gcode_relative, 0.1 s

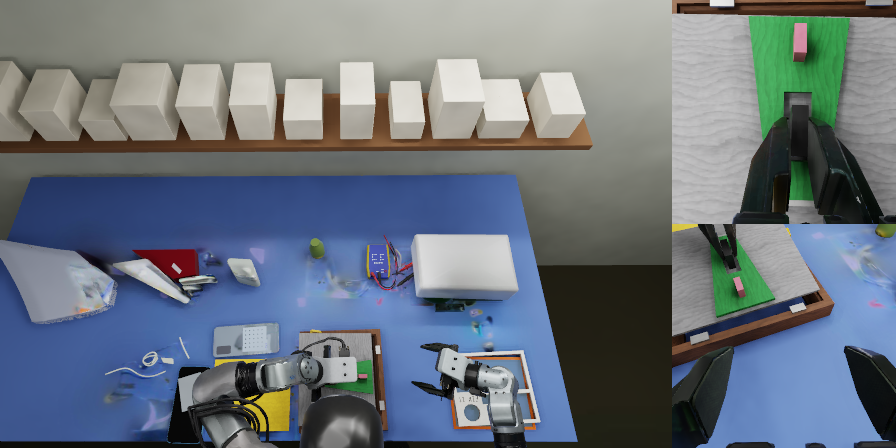R 225 -160 96, 25 83 -50, 95 -30 -2, 74. L 200 25 62, 6 -47 -88, -100 -6 -4, 10. Camera 49 15 1095, 46 2 -89, 4 -100 -1

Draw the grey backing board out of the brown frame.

T1 G91 G1 X0.0 Y0.0 Z0.0 A0.0 B0.0 C0.0 S75.3
T2 G91 G1 X0.0 Y0.0 Z0.0 A0.0 B0.0 C0.0 S5.7
